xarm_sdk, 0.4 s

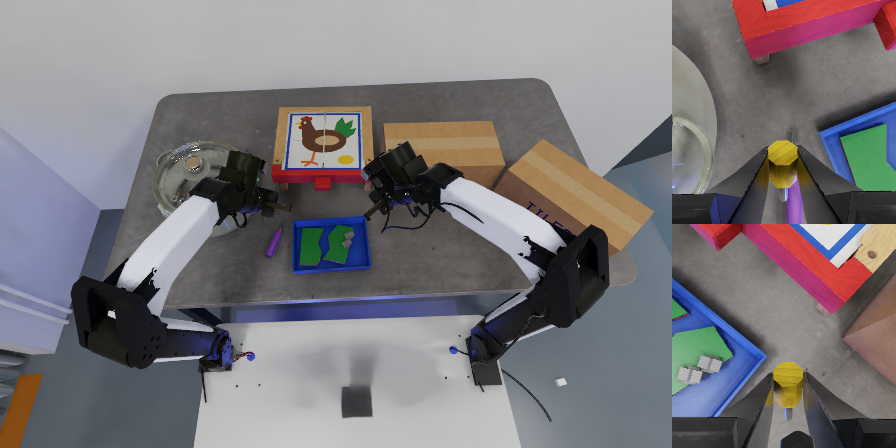R 333 -83 156, 45 27 -85, 63 -77 9, 17. L 331 190 152, 48 -14 -86, -32 -95 -2, 16. Camera -117 22 862, 47 0 -88, -3 -100 -2
right.set_servo_cartesian([332.6, -83.1, 155.6, 173.8, -31.4, 42.7])
right.set_gripper_position(161)
left.set_servo_cartesian([331.0, 190.0, 152.5, -178.5, -30.3, -19.7])
left.set_gripper_position(157)

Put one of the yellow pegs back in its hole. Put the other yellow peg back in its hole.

right.set_servo_cartesian([423.7, -71.3, 226.8, 184.1, -59.2, 24.2])
right.set_gripper_position(0)
left.set_servo_cartesian([432.4, 176.6, 227.1, -180.0, -59.1, -12.5])
left.set_gripper_position(0)
